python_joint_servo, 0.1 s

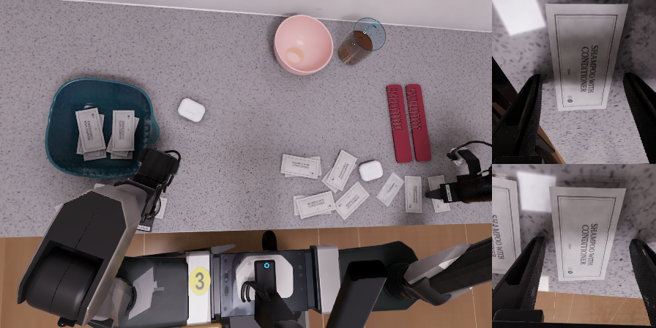R joints -39 109 -40 15 6 -44, 195 -479 13, -1 0 -100, 11 -99 0, 69. L joints -22 99 -27 10 3 -99, 177 262 12, 0 0 -100, 98 -22 0, 70. Camera 152 197 857, 14 -18 -97, -2 -98 18
right.servo_j([-0.678, 1.909, -0.701, 0.261, 0.105, -0.775])
right.gripper.move(0.069)
left.servo_j([-0.386, 1.725, -0.463, 0.180, 0.056, -1.724])
left.gripper.move(0.070)

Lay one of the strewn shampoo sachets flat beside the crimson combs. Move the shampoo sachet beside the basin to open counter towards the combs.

right.servo_j([-0.677, 1.919, -0.693, 0.242, 0.106, -0.766])
right.gripper.move(0.037)
left.servo_j([-0.386, 1.732, -0.451, 0.160, 0.056, -1.717])
left.gripper.move(0.037)
